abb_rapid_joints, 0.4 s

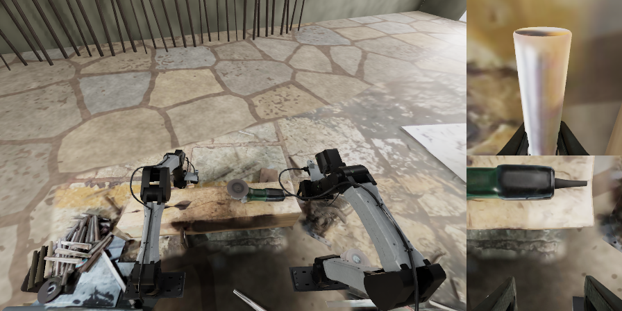R joints 7 70 75 -76 -7 8, 241 -258 361, 29 16 -94, 3 -99 -16, 47. L joints -2 156 122 -59 0 81, 486 292 41, -4 0 -100, -99 -13 4, 20. Camera -102 43 1002, 65 -4 -76, -4 -100 2
T_ROB_R: MoveAbsJ [7.2,70.4,74.9,-76.3,-7.3,8.1], vmax, fine, tool0;
T_ROB_R: g_MoveTo 47.4;
T_ROB_L: MoveAbsJ [-1.9,156.0,121.9,-58.5,0.2,80.6], vmax, fine, tool0;
T_ROB_L: g_MoveTo 19.5;

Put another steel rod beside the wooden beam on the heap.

T_ROB_R: g_MoveTo 47.9;
T_ROB_L: MoveAbsJ [1.4,150.5,127.6,-64.2,-3.0,73.2], vmax, fine, tool0;
T_ROB_L: g_MoveTo 0.0;
